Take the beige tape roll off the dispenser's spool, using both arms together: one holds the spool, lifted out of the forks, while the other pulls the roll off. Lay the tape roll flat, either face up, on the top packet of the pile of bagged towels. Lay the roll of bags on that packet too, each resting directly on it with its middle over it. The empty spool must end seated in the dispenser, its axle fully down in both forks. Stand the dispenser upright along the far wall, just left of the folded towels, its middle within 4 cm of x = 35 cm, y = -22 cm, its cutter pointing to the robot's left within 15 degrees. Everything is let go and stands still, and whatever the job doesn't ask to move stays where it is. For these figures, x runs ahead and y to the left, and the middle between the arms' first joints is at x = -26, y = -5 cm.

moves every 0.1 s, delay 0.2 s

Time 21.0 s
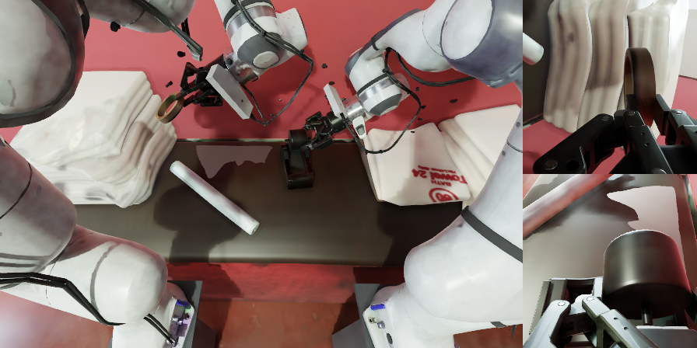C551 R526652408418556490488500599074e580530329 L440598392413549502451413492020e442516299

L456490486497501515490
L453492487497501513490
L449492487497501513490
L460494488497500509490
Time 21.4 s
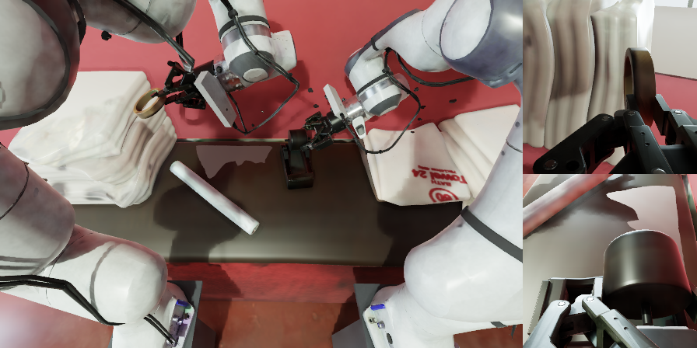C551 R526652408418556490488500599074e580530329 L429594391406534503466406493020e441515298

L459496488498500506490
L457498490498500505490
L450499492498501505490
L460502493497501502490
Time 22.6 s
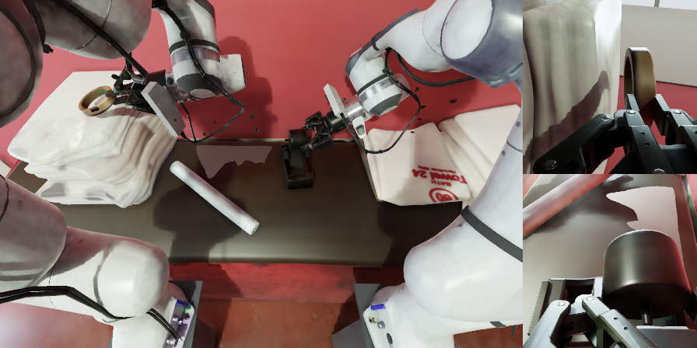C551 R526652408418556490489500599074e580530329 L399593388402521502479403492020e436514291

L485503496496501499490
L485503496496502498490
L485503496496502498490
L486503496496502498490
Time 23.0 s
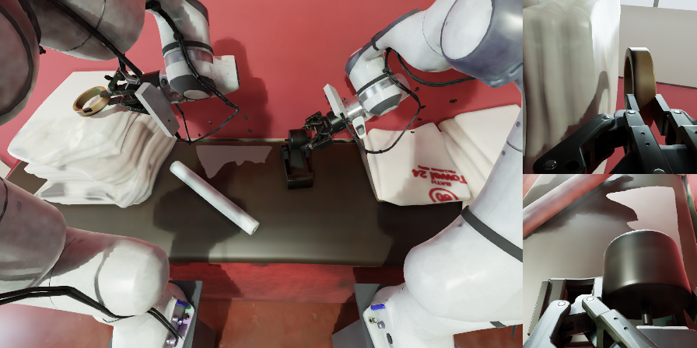C551 R526652408418556490489500599074e580530329 L396593388402521502479403492020e436514291

L489502495496501499490
L492502495496501499490
L495502496496502499490
L495502496496502499490
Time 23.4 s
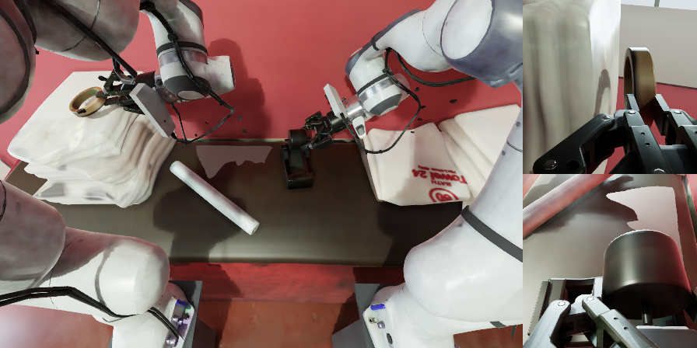C551 R526652408418556490489500599074e580530329 L393593388402521502479403492020e435513290

L495502496496502498490
L495502496496501498490
L495501496496501499490
L496500497497501499490
L498500498
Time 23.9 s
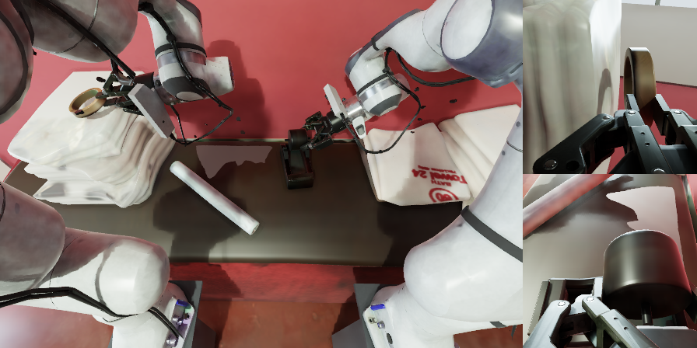C551 R526652408418556490489500599074e580530329 L393594388402522503478403494020e435513289

hold
hold
hold
hold
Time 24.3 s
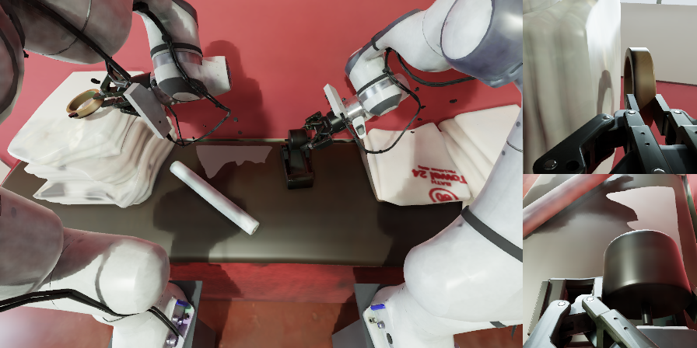C551 R526652408418556490489500599074e580530329 L392594387403523503477403496020e435513288

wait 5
R501507501 L499505501
R500513502 L498509501
R500519502 L497514501
R500525502 L495517501
R500526504 L495518501
R500524505 L495518502
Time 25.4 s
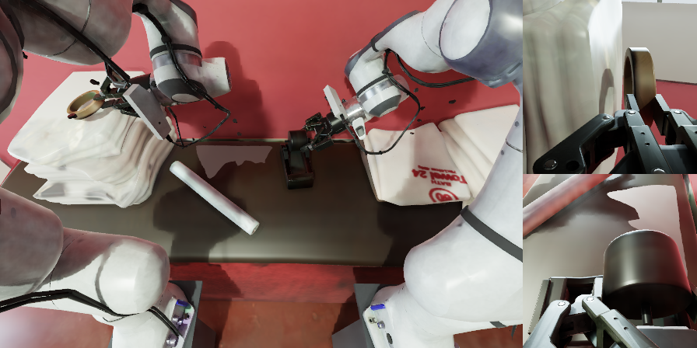C551 R527654407418556490488501599074e580531330 L392595387403523504477403497020e435513288

R499519507 L496514502
R498515509 L498510502
R498514509 L499507502
R499515508 L499506502
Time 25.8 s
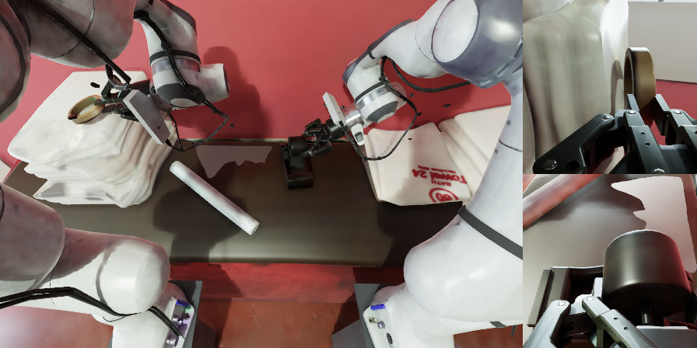C551 R527659406418556489488501599074e580533333 L390598387403523504477403498020e435513289

R499516507 L499505502
R499516507 L499505502
R499514507 L499505502
R499511508 L500504502
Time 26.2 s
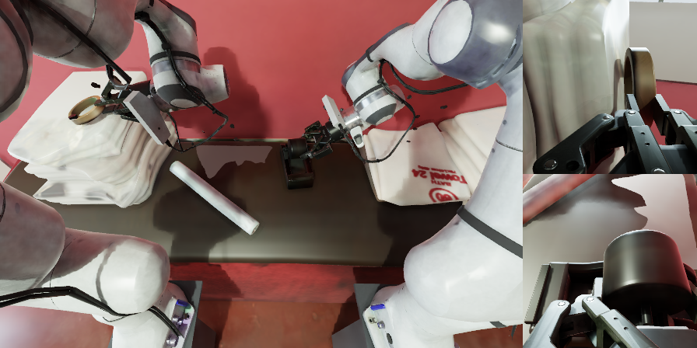C551 R527662406418556489487501599074e580534334 L390599387403523504477403497020e435513290

R499510508 L500503502
R499510508
R499510508
R499510507
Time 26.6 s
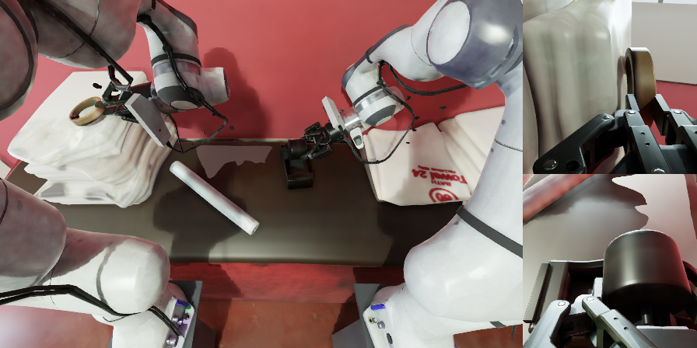C551 R527662406418556489488501599074e580534335 L390600387403522504478403496020e435514291

R499509505
R499505501
hold
hold
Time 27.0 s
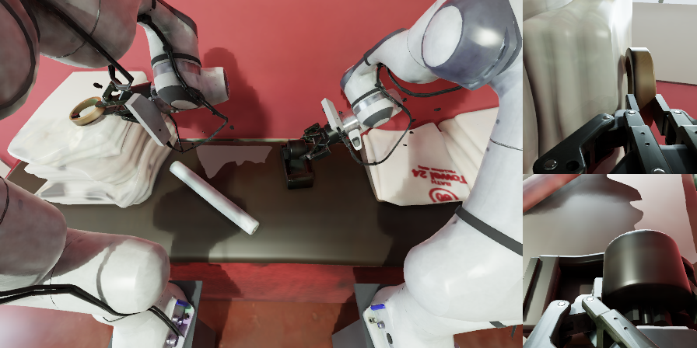C551 R526664408418556491489500599074e580536336 L390600387403522504478403495020e435514291

hold
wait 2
R500500499500500500515 L501499499500499500516
R500500499500500500515 L501499499500499500516
R500499499500500500515 L501499498500499500516
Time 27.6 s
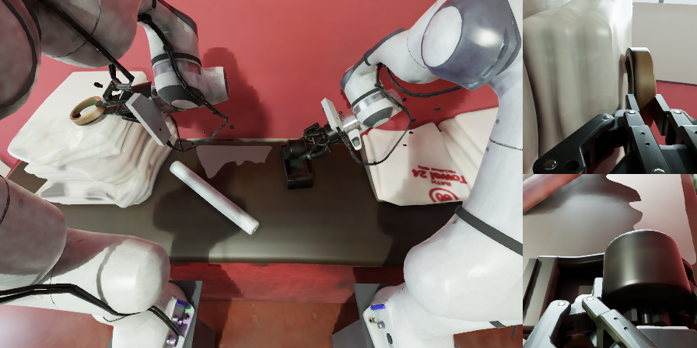C551 R526664408418556491489500599074e580536336 L390600388403522503478403495020e435514292

R500499499500500500509 L501499498500499500510
R506488500 L503503499499500495500
R513478502 L503504498499500490500
R522466502501499499500 L504504498499500485500
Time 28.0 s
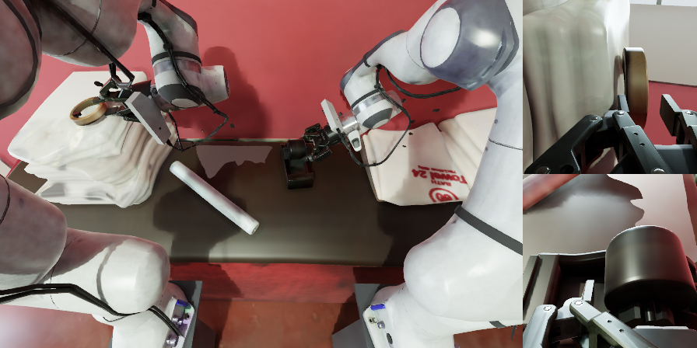C551 R527666408418556490489501599088e580536337 L390599388402522503478403495036e435514292

R529455501 L505504498499501480500
R528453497501497499500 L505503498500502481500
R521458491503492496500 L506503497500502478500
R513466484506487492500 L507503497500502477500
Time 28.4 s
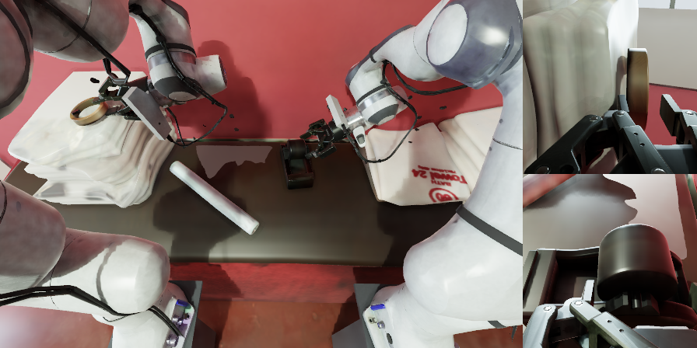C551 R532660411418556492489497599088e582534334 L390599388405533501467406495036e434513289

R505474479508483489500 L517499496499502474500
R501477477510480488500 L526494495500502472500
R499479478512479487500 L537491493501500471500
R500481479513480487500 L544486491502499473500
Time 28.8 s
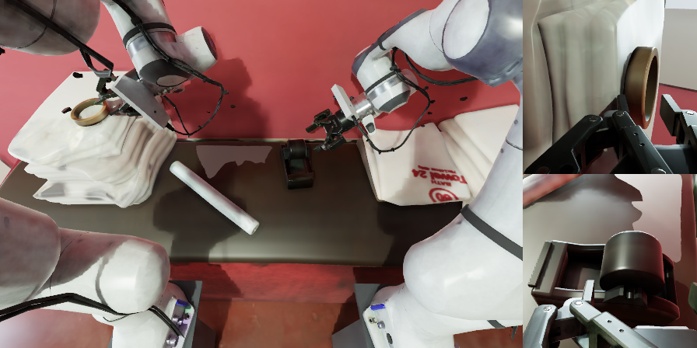C551 R535653409423563486475490596088e582530330 L394601388415553500447415495036e432513282

R502485482510485489500 L535486492502499480500
R503485481511485489500 L535492490504495482500
R505486480512484488500 L536500486506490482500
R506485479513481487500 L540506482507486481500
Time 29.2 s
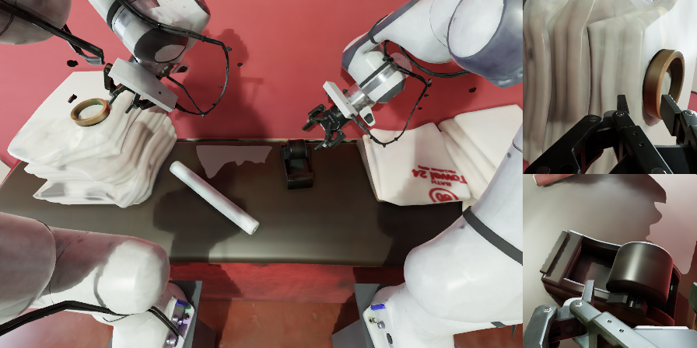C551 R534651407433572482458483589088e579527325 L405599387430571499429430491036e432513277

R504484479514480487500 L542507480508483482500
R504484479515480487500 L542508479509481482500
R504485479515480487500 L542509479509481482500
R506487479515480486500 L542512479509481482500
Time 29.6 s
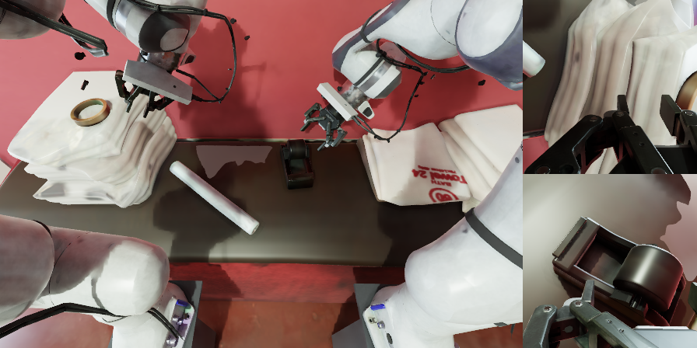C551 R534649404444581480440477576088e578524321 L417604384445583494420445475036e431513276

R506488479515480486500 L542515479510481481500
R506489482511485490500 L530511483508486486500
R506489483511486491500 L527516482508487487500
R508491484511486490500 L529520481508486486500
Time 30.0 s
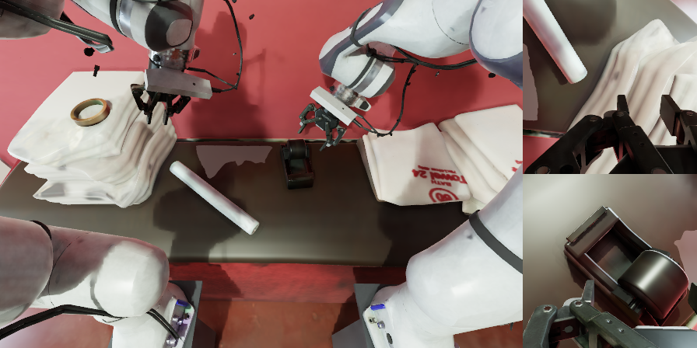C551 R534648401458589483424475560088e576521315 L429609380461592490419461456036e431513275

R509491485510488491500 L526519482508488487500
R507492484510487491500 L527523481508488487500
R506492484510486490500 L528526480508487487500
R507492485510487490500 L527525480508487487500
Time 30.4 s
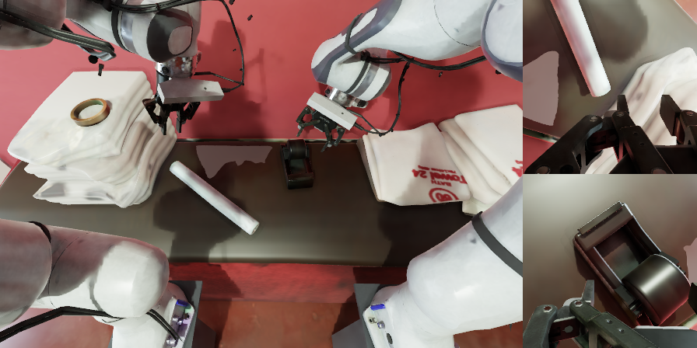C551 R534649399466593486416476548088e576520311 L437615378473596491422472444036e431513273

R506492486510487491500 L527529480507487487500
R506492486511487491500 L527531481508487487500
R507493486511486491500 L527533481508487487500
R507493485511486491500 L523536482507489489500
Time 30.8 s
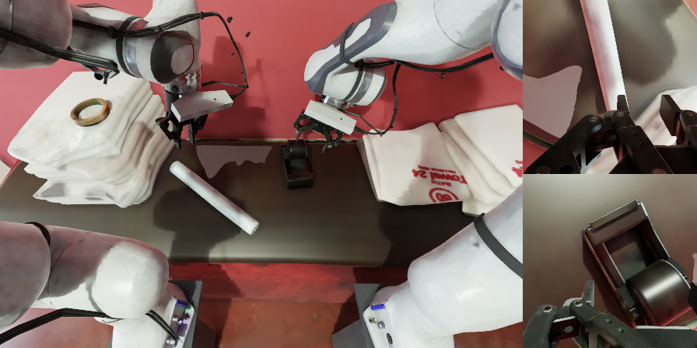C551 R535650397475596491408479534088e575519308 L445625375485599493428485432036e430513272

R506493485511486491500 L519539483506491491500
R506492486510487492500 L516538485505492492500
R506491487508490493500 L513532489504494493500
R507491488508491494500 L510529492503496495500
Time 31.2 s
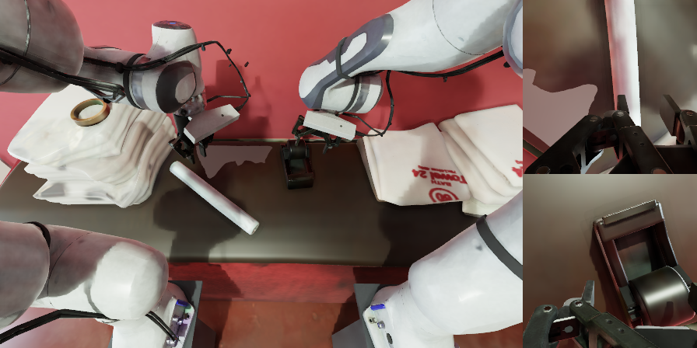C551 R535651395483599498403484520088e575518305 L451637372495600498434495425036e430513273

R507491489508491494500 L508525495502497497500
R507491490508491494500 L507523496501498497500
R506491489507492495500 L506520496501498498500
R505490490506494495500 L506517496
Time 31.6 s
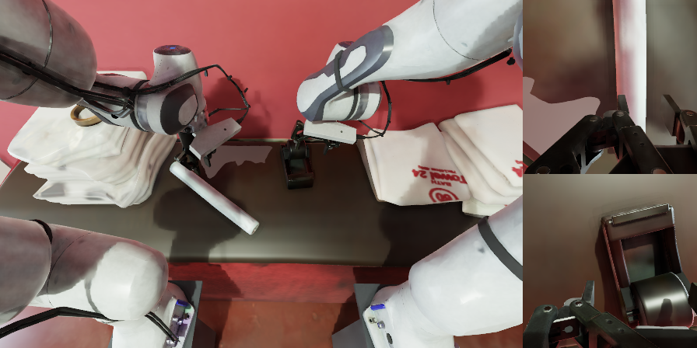C551 R535652394488599503401487510088e574517304 L452645371498600499436498423036e431513277

R505489491505495496500 L505513496
R505489492505496496500 L505510496
R505490490507492494500 L505506496
R505492488510488492500 L505503496
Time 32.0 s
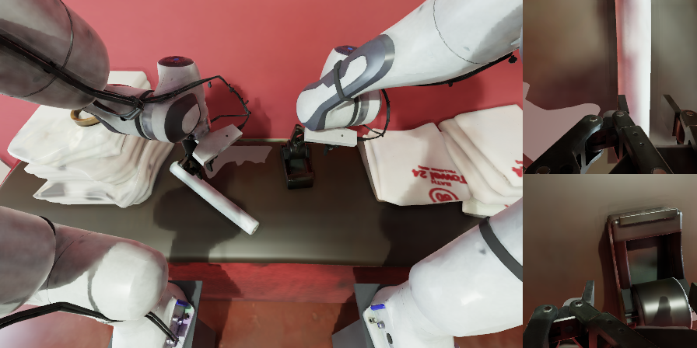C551 R535652393490599506401490504088e574517302 L453650371498600499437498423036e432513281

R504493487511488492500 L504501496
R504492486510490493500 L504500496
R504490488507495495500 L504499496
R504488490505499497500 L502498496
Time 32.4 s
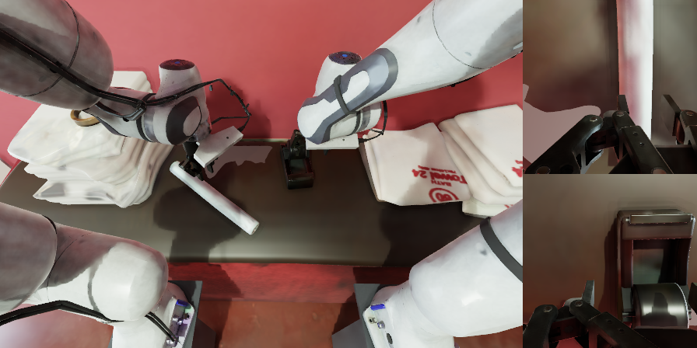C551 R536654392496599513401497490088e574516301 L453651371498600499437498422036e432513282

R504487493504501498500 L501497497
R503487494503502499500 L499497498
R503488494503502499500 L499496499
R503488493502502499500 L499496499
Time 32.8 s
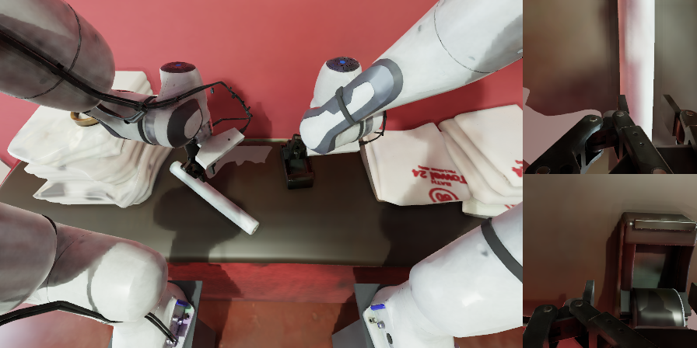C551 R536654391497599515401499487088e575516300 L454652370499600499437499422036e432513282

R503489494 L499496499
R503491495 L499498499
R503494497
R503498499
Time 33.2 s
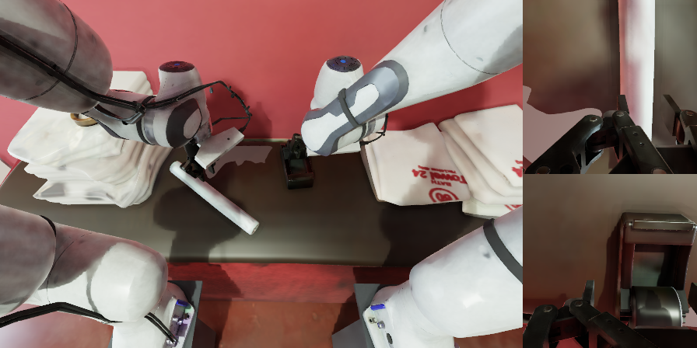C551 R536651390497598517401499488088e575515297 L454651370499600501437500422036e432513281

R502501500
R501503501
R500503501
R499503502
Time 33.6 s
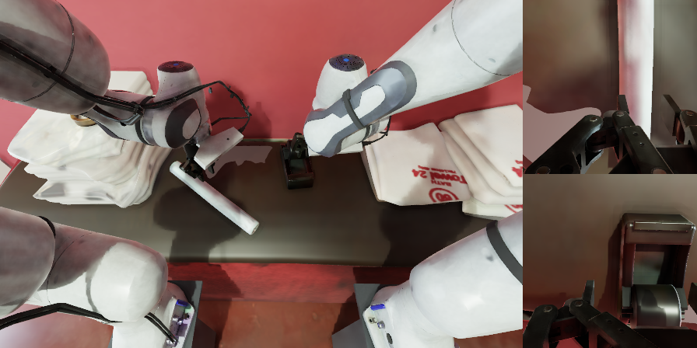C551 R537650389498598518401500489088e576515295 L454651370499600501437500422036e431513280

R499502502
R499502503
R499502503
R498502503
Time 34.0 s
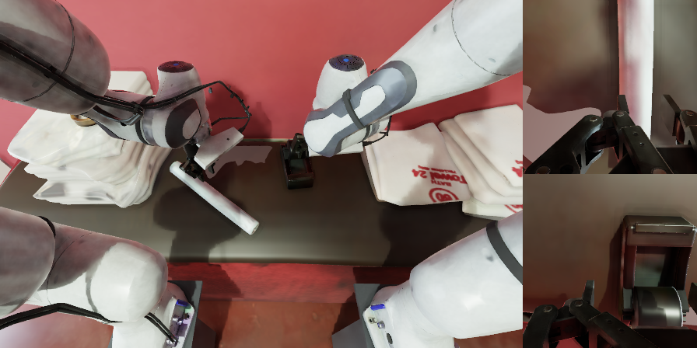C551 R537650389498598517401500489088e576515295 L454651370499600501437500422036e431513280

R498502503
R499512505500500500460 L499512499499499499540
R500523506500500500460 L497524497499497499540
R500535509500500500460 L497539496500496500540
R499543511501500501472 L497549498500496500532
R498538511501500501488 L498545500500497500520
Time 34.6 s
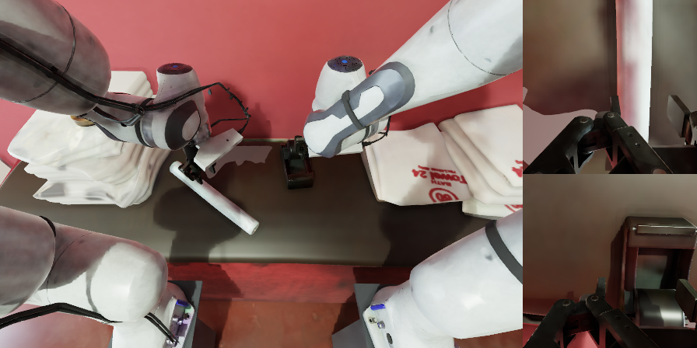C551 R538654389499599517401501488052e575516299 L453654369500600500439500421060e432513283

R498535511501501501494 L499542502499498500508
R497529510 L499536504
R496524510 L499532505
R496521508 L499527506
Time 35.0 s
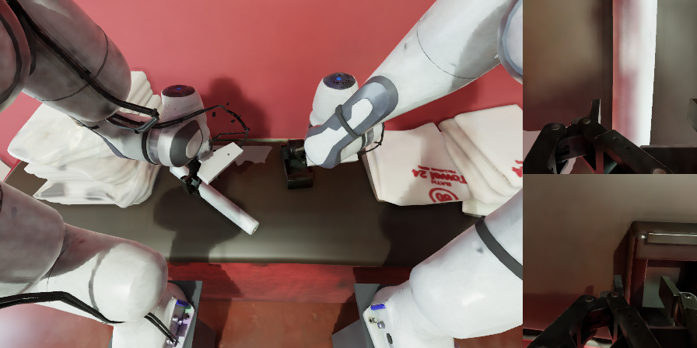C551 R538664391500599516401502488040e573519308 L453665367500600499440499420080e434514293

R495515506 L499520507
R496512505 L499517507
R496510504 L499515508
R496510504 L499515508
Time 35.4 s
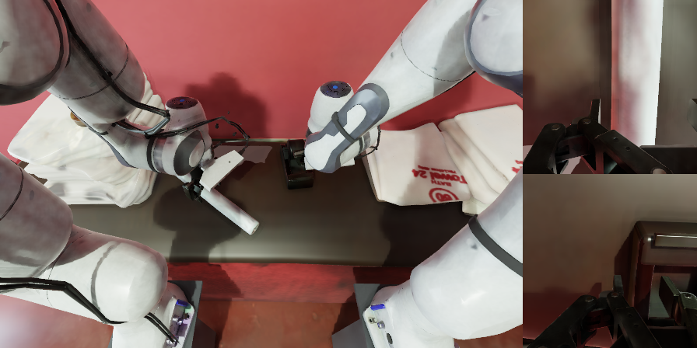C551 R538669393500599516401502488040e571521313 L453671366500600499441499420080e436515300

R496510504 L499516508
R496511504 L499516508
R496511504 L499517508
R496509504 L499514508
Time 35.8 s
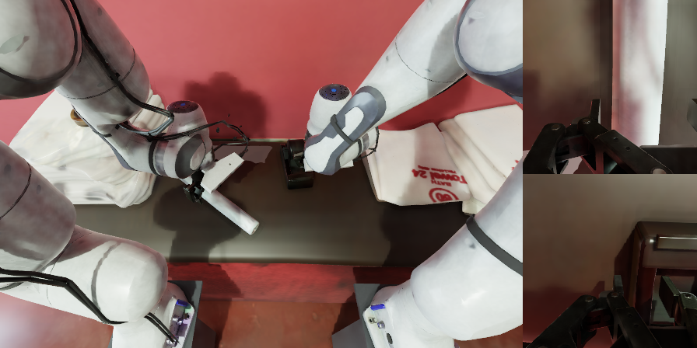C551 R538671393500599516401502488040e570522315 L453674367500600499441499419080e436516303

R496506503 L499511507
R496504503 L499508507
R496502502 L499506507
R497502502 L499505507
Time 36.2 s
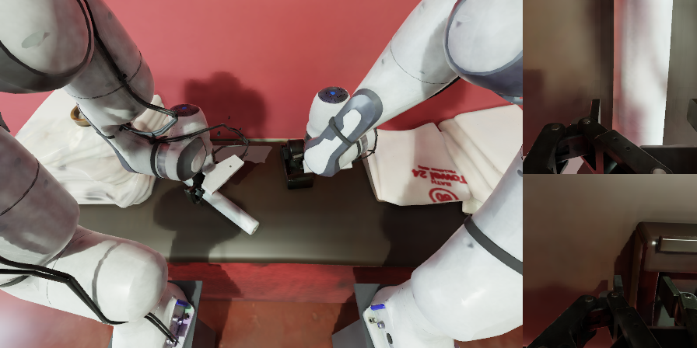C551 R538673393500599516401502488040e569523317 L453676367501600499441499419080e437517306

R497502502 L499505507
R498502501 L498506506
R499502500 L498505504
L499504502
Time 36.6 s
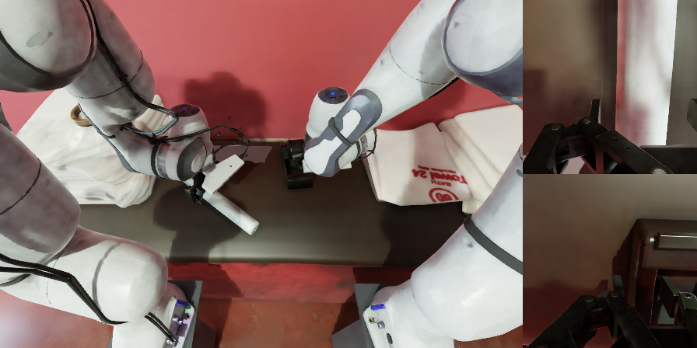C551 R537673394499599517401501489040e569523317 L453676368500600500441500419080e437517307

hold
hold
L502498500
L501497499
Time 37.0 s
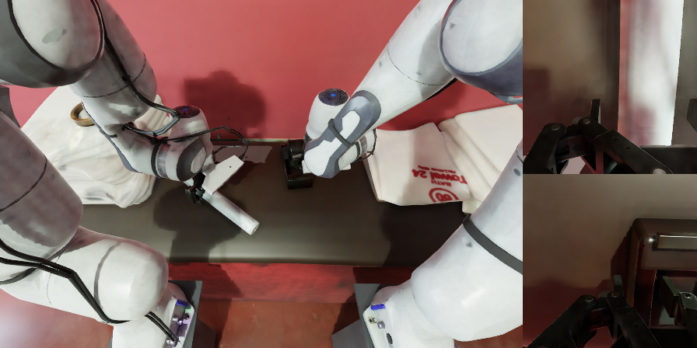C551 R537674394499598517401500489040e569524318 L453678369500600499441499419080e437518309

L501498499
L500498499
L500498499
L499498499
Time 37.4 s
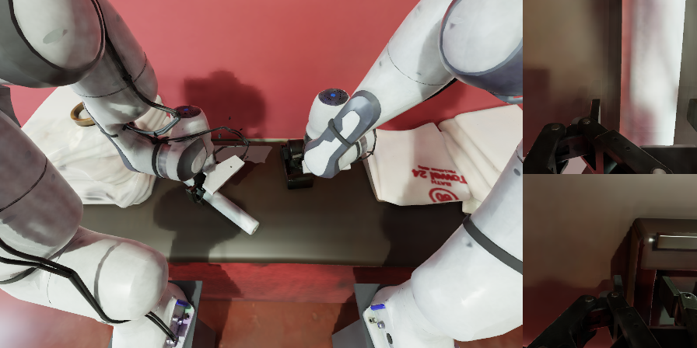C551 R537674394499598517401500489040e569524318 L453678369500600499441500419080e437518309

L499498499
L499498499
R500499499500500500460 L500498499501500500460
R500499499500500500460 L500498499501500500460
R500499499500500500462 L500498499501500500460
R500499499500500500480 L500498498500500500460
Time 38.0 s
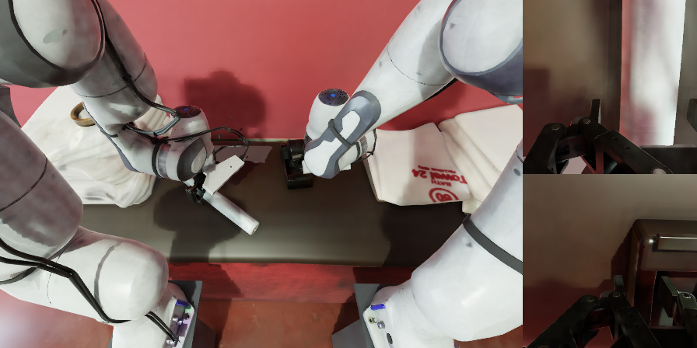C551 R537674394499598517401501489020e569524318 L453678369500600500441500419065e437518309

R499499499500499501485 L500498499500500500460
R499499499500499501485 L500498500501500500460
R499499499500499501485 L500498500501500500460
L500498500501500500460
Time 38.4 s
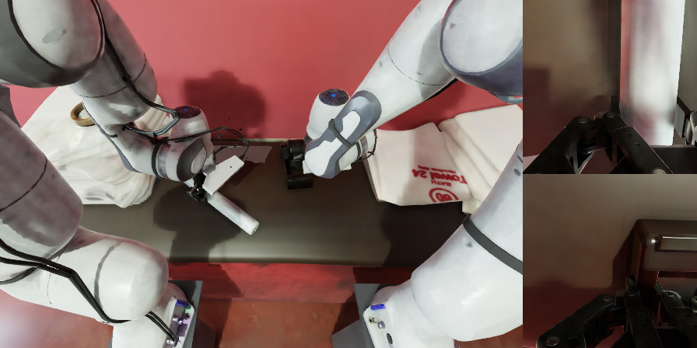C551 R537674394499598517401501489015e569524318 L453678369500600499441500419049e437518309

L500498500
L500498500
L500498500
L500498500
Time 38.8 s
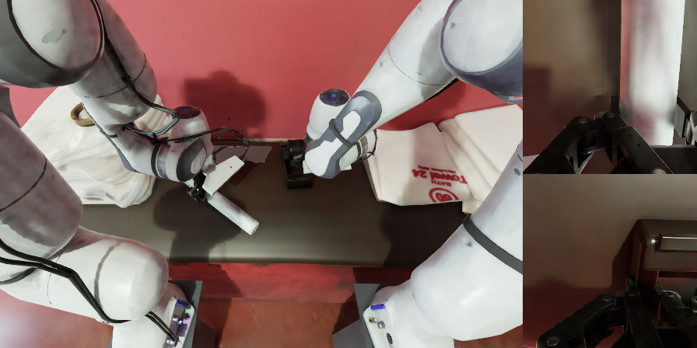C551 R537674394498598518401500489015e569524318 L453678368500600500441500419049e437518309

L500487501
L500476501
L500462500
L500452498
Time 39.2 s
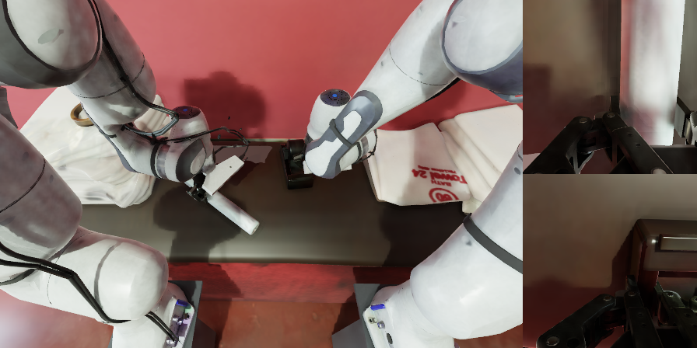C551 R537674394498598518401500488015e570524318 L453676369500600501441501419049e436517305

L500448497
R499494499 L499446497499503500490
R499488499500501499490 L498446497499505499490
R500483499 L498447497499507499490
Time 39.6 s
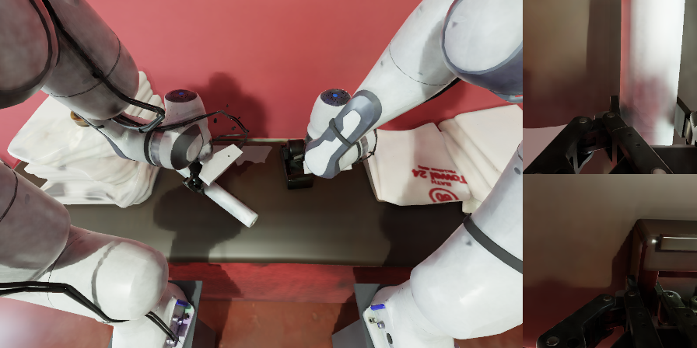C551 R537674394497598517401500488015e570524318 L452663370498600501441500419049e434514292

R501482501 L499459498499507498490
R503481504500506499490 L496460501498510498490
R506481506501510499490 L493459503498512497490
R507481508501513500490 L491455506498515498490
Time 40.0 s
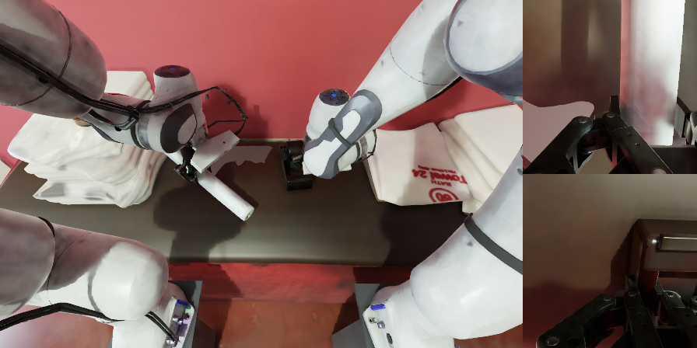C551 R536673392498599516401500488015e570523317 L450649369497600503437500423049e431513277

R506482508501513500490 L494461507498512497490
R507484509501516499490 L492458510499515498490
R507485509502519499490 L489456511499518498490
R507486510502520499490 L487456512499519499490
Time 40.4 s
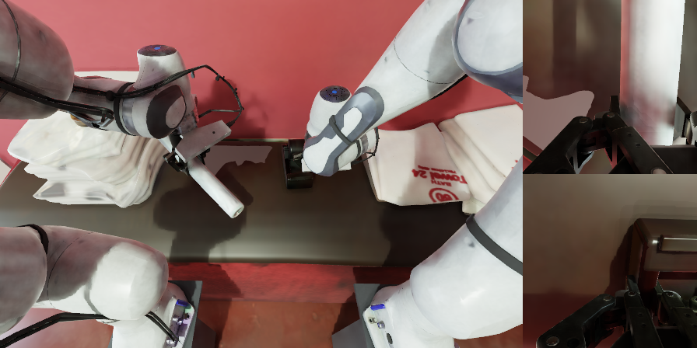C551 R537671392499599515400499496015e570522315 L446639369498600503428500430049e428514267

R507486511502521499490 L484452513499520499490
R508486511502521498490 L483450513499521500490
R508486513502520498490 L484452513499521500490
R509486514503521498490 L484451513499522500490
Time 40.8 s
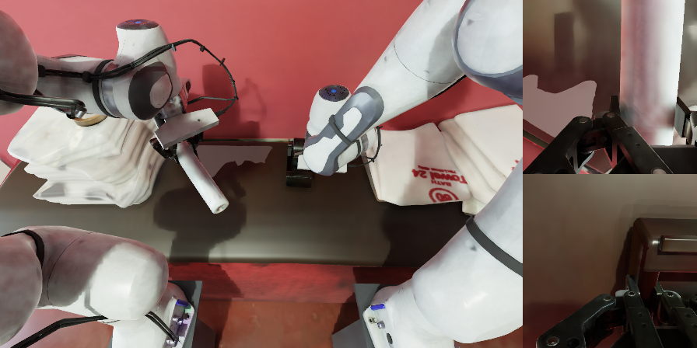C551 R538671392501599515401499515015e570522314 L442628371499600503417501444049e425516261

R510486515503522497490 L484450514499522499490
R510486515502521497490 L485453513499521499490
R510486516502521497490 L484451514499522499490
R510486517502521497490 L484451514499523500490
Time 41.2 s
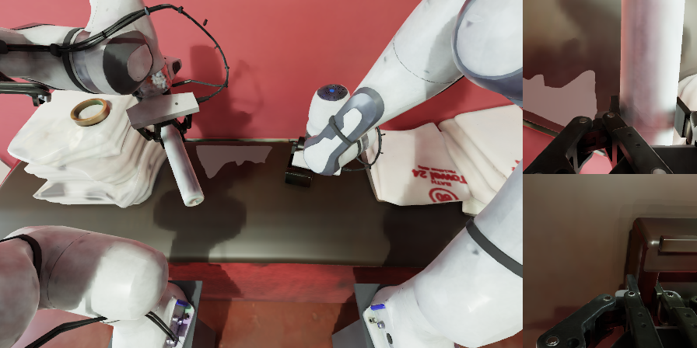C551 R539671391503599514405499533015e569522313 L436616373499600504408501461049e423517256

R511487517503521497490 L485452514499522500490
R510487517503520497490 L480454515499521500490
R510488518503520497490 L476456516499521500490
R508487519502520497490 L472457517499521500490
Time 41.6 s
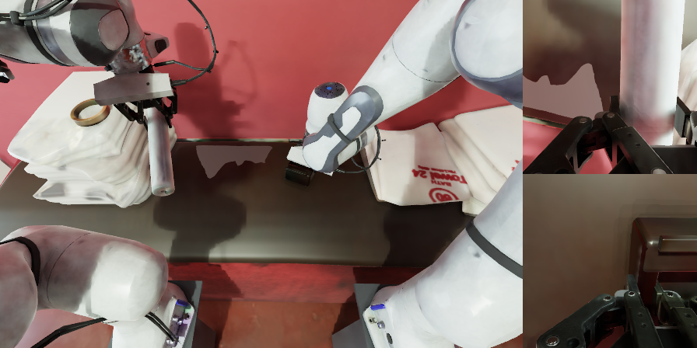C551 R541670392506599513413499549015e568521313 L430604375499600506402500479049e421518254

R507487519503516497490 L479467514499516500490
R506488520503515497490 L476472515498515500490
R506489521503516497490 L471476515498514500490
R506490521502518497490 L464476517498515500490
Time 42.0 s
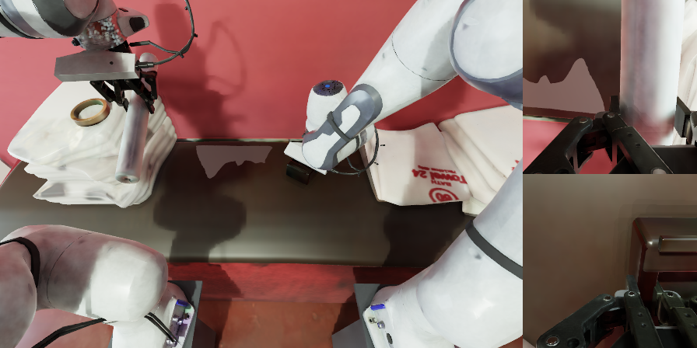C551 R542670392508599511421499561015e568521313 L421595378500600507400500493049e419519253

R505490521502516497490 L470480517498513500490
R504491523502516497490 L466484518498511500490
R504492524502517497490 L464488519497510501490
R503494525502519497490 L458491521497510501490
